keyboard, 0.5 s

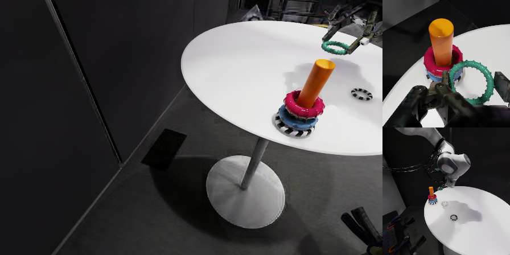R 351 216 479, -62 70 -34, -46 3 89, 63. Camera 414, 0 73 69, 100 -1 0

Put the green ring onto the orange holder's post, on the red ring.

> a33 r15 s36 q5 x40
